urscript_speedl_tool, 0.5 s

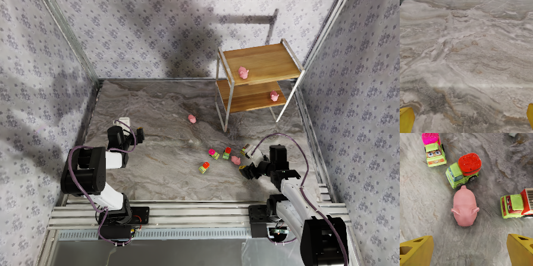R 208 903 379, -52 69 51, 69 0 72, 63. L -335 889 542, -6 48 87, 100 1 6, 93. Camera 959, 0 86 51, 100 0 0

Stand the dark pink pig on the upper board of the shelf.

speedl(in_tool([-0.005, -0.002, 0.064, 0.00, 0.00, 0.00]), a=5) # right
rq_move(123) # right
speedl(in_tool([0.000, 0.000, 0.000, 0.00, 0.00, 0.00]), a=5) # left
rq_move(0) # left
